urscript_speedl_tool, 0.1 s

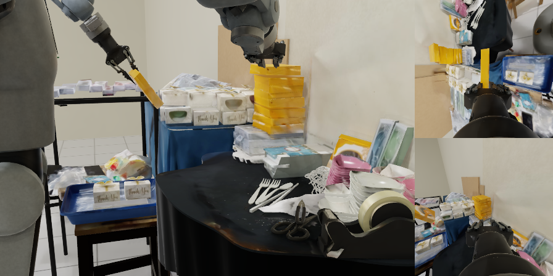R 156 50 958, 28 38 88, 95 -1 -30, 25. L -240 116 1302, 55 81 21, -78 59 -23, 24. Camera 379, 0 24 97, 100 0 0

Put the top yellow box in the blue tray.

speedl(in_tool([0.000, 0.000, 0.000, 0.00, 0.00, 0.00]), a=5) # right
rq_move(191) # right
speedl(in_tool([-0.024, 0.140, 0.032, -0.31, 0.04, 0.08]), a=5) # left
rq_move(234) # left
